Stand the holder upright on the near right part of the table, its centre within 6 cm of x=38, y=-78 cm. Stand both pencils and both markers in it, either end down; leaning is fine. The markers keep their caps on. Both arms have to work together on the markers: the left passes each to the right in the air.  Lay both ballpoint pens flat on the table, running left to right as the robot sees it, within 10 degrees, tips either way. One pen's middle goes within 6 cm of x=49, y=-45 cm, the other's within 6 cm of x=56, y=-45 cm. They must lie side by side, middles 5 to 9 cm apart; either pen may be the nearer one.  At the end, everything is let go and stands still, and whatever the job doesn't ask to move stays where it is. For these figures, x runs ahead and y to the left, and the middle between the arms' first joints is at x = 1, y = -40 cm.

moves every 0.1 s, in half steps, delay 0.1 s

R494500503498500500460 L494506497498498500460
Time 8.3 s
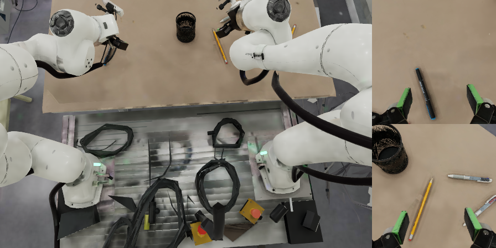C573 R541710418477583550575483563081e599605296 L433717406514588546587512451081e395605282

R485500506496502498460 L489512495494496499460
R466502518490502497460 L477522491488490501460
R453502525485504494460 L471528489486488500460
R446502532483504494468 L469530490484486502467
R446500530483504492477 L471530489482486502476
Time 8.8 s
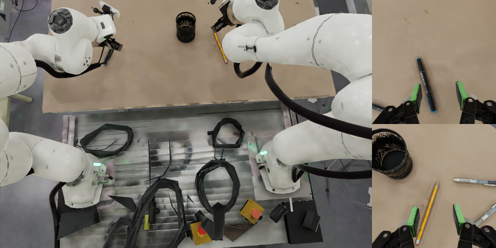C573 R534710422480588543576486563047e595605302 L427723403511592539590507457048e395605284

R449502526483506492486 L475524491482486502484
R453500527483506492495 L479520494484484500493
R457500525483504492500 L481518492482484500500
R461500524483504494500 L483518494482486502500
R464500520483506494500 L485516494482486502500
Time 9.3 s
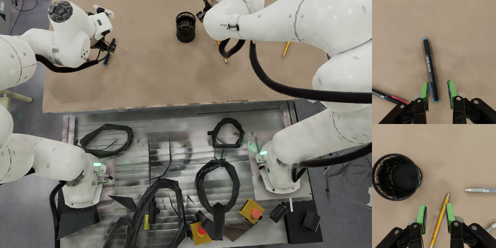C573 R522711428487595529578491562028e589607316 L421729400506597524595502470028e396605288

R466500516483504492500 L483518494484486502500
R470500515483504492500 L486512496488490501500
R474498515483506492500 L492506499494494501500
R485498508489502495500
R485498506490502497500
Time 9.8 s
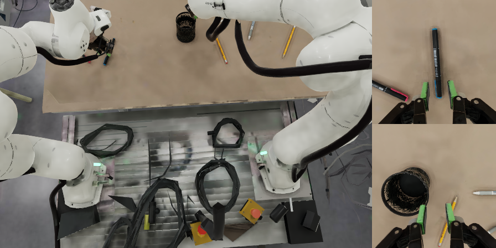C573 R515712431494599515581496559028e584611327 L418732399503599514598500478028e397605292

R485498504490502497500
R483498508489502495500
R483498508491502495500
R487500507490504497500
R487498507490504497500
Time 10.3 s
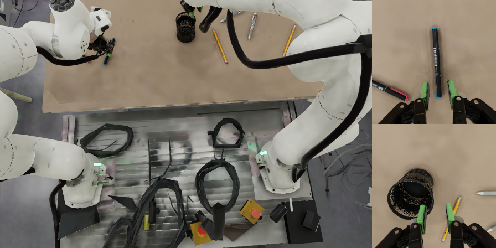C573 R511712433498600506582498558028e580615334 L418732399503599514598500479028e397605292

R491498505492502497500
R492498503
R492498501496500498500
R494500501
R498500504
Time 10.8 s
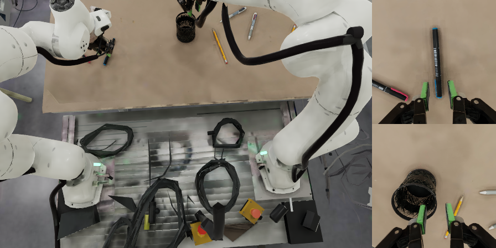C573 R509712434500600500582500557028e578617338 L418732399503599514598500479028e397605292

R500498500
hold
hold
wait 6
R502510500 L500508500
R502520500 L502514500
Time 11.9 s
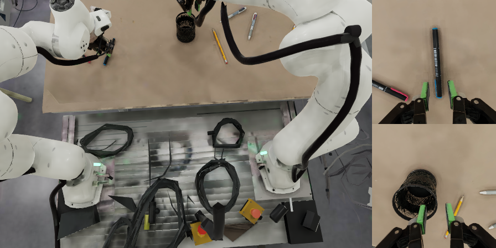C573 R509712434500600500582500557028e578618339 L418732399503599514598500479028e397605293

R502536500 L502528500
R502546500 L500536500
R502540500500502502472 L498530502500500498472
R500528502500502502472 L500518502500500498472
R500510502500500500475 L500504500500500500475
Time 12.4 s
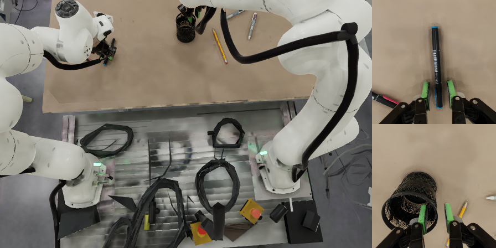C573 R509721433500600500583500556021e578619340 L418739399503599514598500479022e398606298

R498504502500500500484 L500502498500500500483
R498500502502500500493 L500500500500500500490
R500500502500500500495 L500500500500500500490
R500484502 L502484498500500500490
R500468502 L502468500
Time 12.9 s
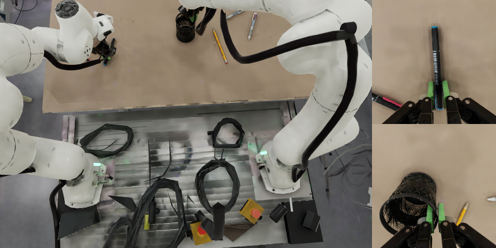C573 R509721433500600500583500556005e577619340 L418739400503599514598500479010e398606298

R500456502 L500456498
R500458498 L500458496
R498480498 L500480496
R498496500 L500494498
R498504500
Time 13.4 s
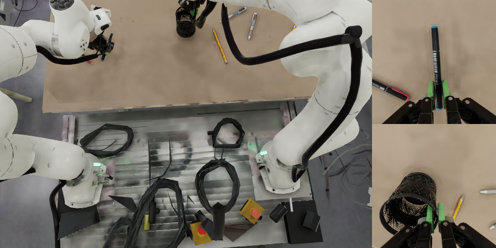C573 R510713433501600500583499556005e578618339 L418732400503599514598500479010e397605292

hold
hold
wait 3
R508500497500498500496
R515500494
R536500484500494502496
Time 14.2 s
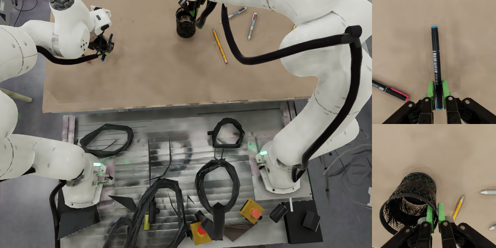C573 R510713433501600500582500557005e578618339 L418732400503599514598500479010e397605292

R551500476502490502496
R564502471502490500496
R560502469500490500496
R558504470500492500496
R561502475500492500496
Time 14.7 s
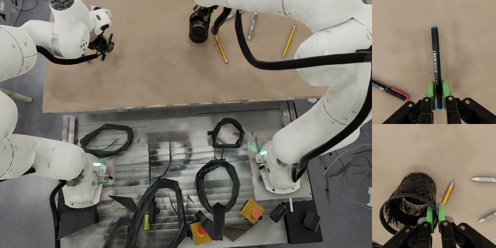C573 R524713427500600500577500564005e585612329 L418732400503599514598500479010e397605292

R562502471500490500496
R560502471500490502496
R562502471502490502496
R562502471502490500496
R560502471500490500496
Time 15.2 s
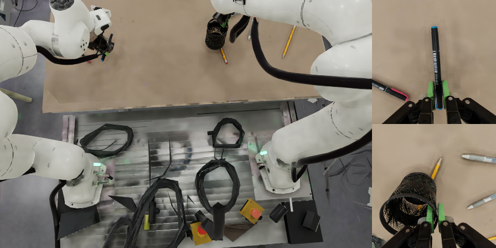C573 R541713420500600500571500570005e590607318 L418732399503599514598500479010e397605292

R557502472500490500496
R559502473500490500496
R560500471500490500496
R560500471500490500496 L508498499500504500490
R561502473500490500496 L516494500500510500490
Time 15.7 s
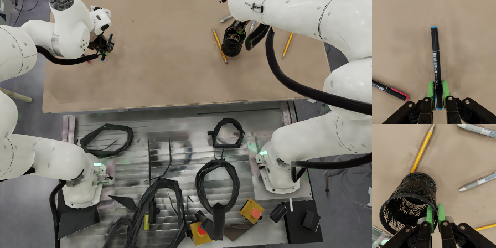C573 R557713413500600500564500577005e595605307 L418732399503599514598500478010e397605292

R559504473500490500496 L534488502500518500490
R557502474502490500496 L548482503498524500490
R555500476502490500496 L560478503498530500490
R553500476500490500496 L560478503500532500490
R545502479500490500496 L558480505500530498490
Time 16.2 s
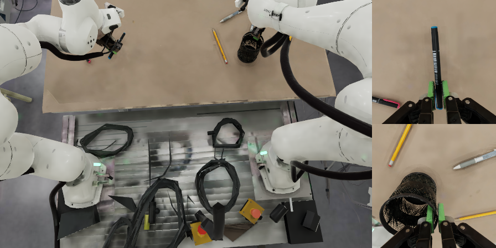C573 R571713407500600500557500582005e598605297 L428728399505599512592500460010e398605292

R542502481500490500496 L558482505498530500490
R536502482500490500496 L556482506498530500490
R536502484500490498496 L554482506500530500490
R532500486500490498496 L546484503500532500490
R530500485500490500496 L542486503500532500490
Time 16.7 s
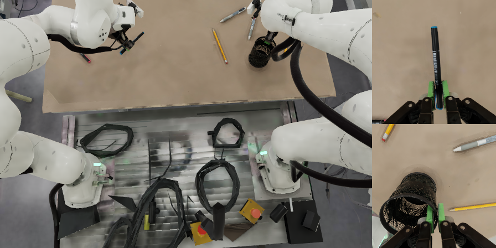C573 R582714402500600500548500587005e601605291 L444722400509599510574500432010e399606293

R525504489500492500496 L538488504498530500490
R521510490500494498496 L536490504498530500490
R511518495 L532492504500530500490
R506522497 L528492503500532500490
R504516500 L516498502500518500490
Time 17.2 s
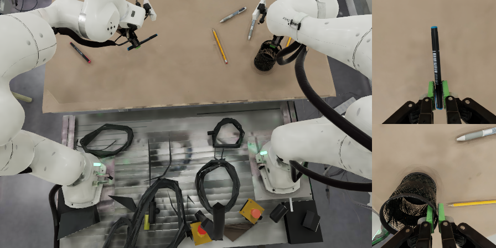C573 R587716399500600500544500590005e602606288 L453719400512599507550500413010e401606296

R502514502 L514496504498514500490
R502514502 L516496504500520500490
R502518500 L518494504500520500490
R502514500 L514496504500516500490
R502506500 L512498501498516500490
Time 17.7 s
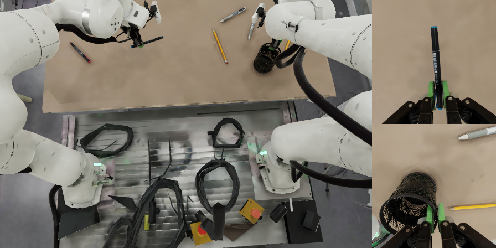C573 R587720399500600500544500590005e602605290 L457717400513599505534500406010e402606297

R502504500 L516498504498518500490
R502504500 L512500503500510500490
R502504500500500500524 L508500503500506500490
R502504502500500500524 L506500501500508500490
R500502500500498500521 L506498503
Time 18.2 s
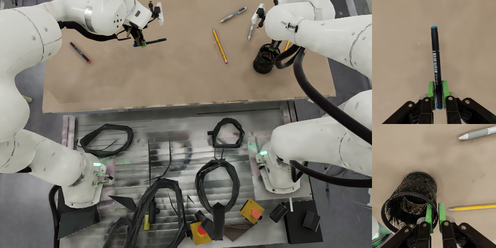C573 R587720399500600500544500590011e602605291 L460716400513599503523500403010e402607298

R500502500500500500513 L504500502
R500502500500500500505
hold
hold
hold
hold
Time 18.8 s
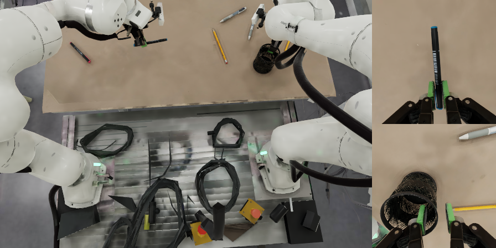C573 R587721399500600500543500590029e602605291 L460716400514599502521499402010e403607299

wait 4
R500484500 L508500501500502496490
R500470500 L516500502501502492490
R488446499500498502500 L534498502502506482490
R478436498500496504500 L548498501505508474490
R458450499499494508500 L561498499504508468490
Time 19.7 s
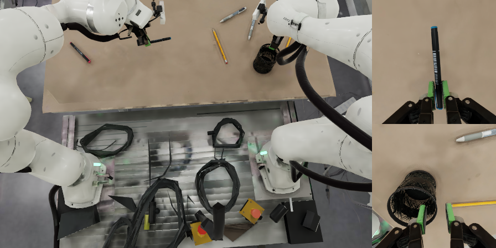C573 R586714400499600501542499591029e603606288 L465716401522597503519499402010e403607299

R445468502501490510500 L563498499504508466490
R435484505501488510500 L564496501504510466490
R433482504501488510500 L562496503506510466490
R435482505501488512500 L562496501504508466490
R435480505501488512500 L564496503504508466490
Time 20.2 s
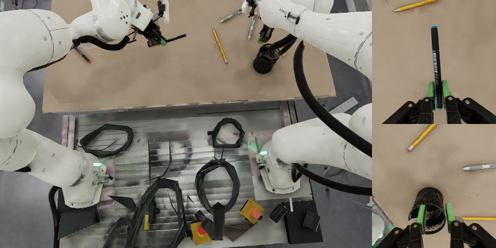C573 R571706401490600502533502595029e604606287 L482715401551586504510498401010e405608302

R435480505503490512500 L562496503505508470490
R433482504503490510500 L562496503505508472490
R437484503501488510500 L556494502502504482490
R441484505501488512500 L552496504501502490490
R447484506501488512500 L546494503
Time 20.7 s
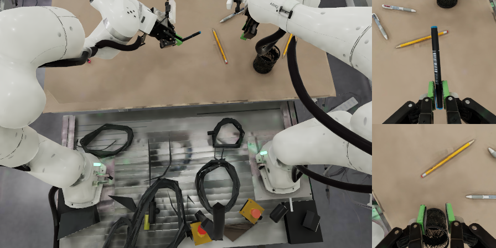C573 R555702401481598502523502597029e604606290 L496714402568573503505499400010e408609307

R451484503503488512500 L542496501
R456486501503488512500 L536498502
R459488503501488512500 L534498504
R467492504501488510500 L528500503
R467490504501488510500 L526498501
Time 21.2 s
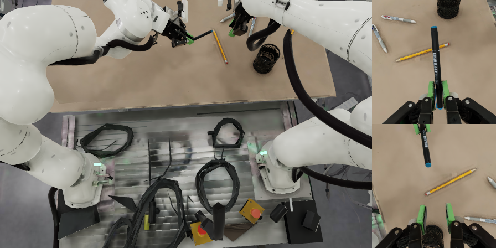C573 R542698402470595501510502599029e604605293 L508713402569572503504500400010e412611310

R482494500501494508500 L514498500
R484494500501494508500 L514500502
R482494500501492508500 L512500501
R480494500501492508500 L516500502
R484494502501494506500 L514500500
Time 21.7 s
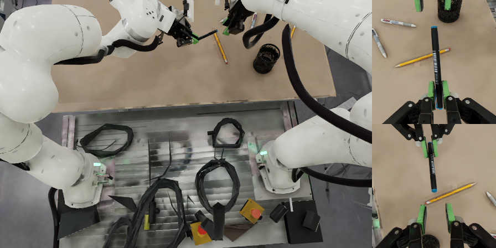C573 R537697403463593500502501600029e604605295 L512713402569572503504500400010e414612312

R486494502501494506500 L512500499
R482494500501492506500 L512498499
R488496501499494506500 L510498501
R490496501 L506500501
R492496501500496504500 L506500501
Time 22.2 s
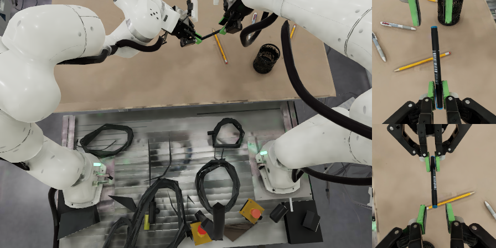C573 R534696403459591499497500600029e604605296 L515712402569572503504500400010e415613313

R492496499 L504500500
R496498500
hold
R498498498
R500498498
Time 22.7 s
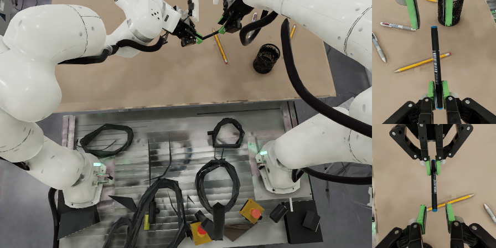C573 R533696403458591498496500600029e604605297 L515713403569572503504500400010e415613313

R500500500
hold
R498506500
R494512497
R492520497
R492520499
R492518499
R492514499
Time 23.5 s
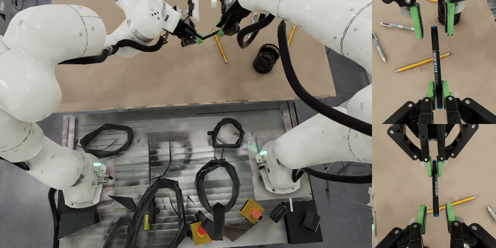C573 R532699403458591498495500600029e603605298 L515713403569572503504500400010e415613313

R494512499
R496512500500502500472
R494512499500500500472
R494510499502500500475
R496506500502500500484
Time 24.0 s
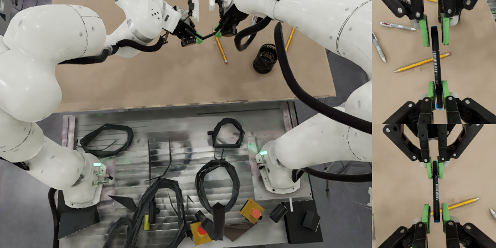C573 R530702402458591498496501600013e602605299 L515713403569572503504500400010e415613313

R498502498500500500491
R500502498500500500491
R500502498500500500491
L502498500500500500518
L502498500500500500518
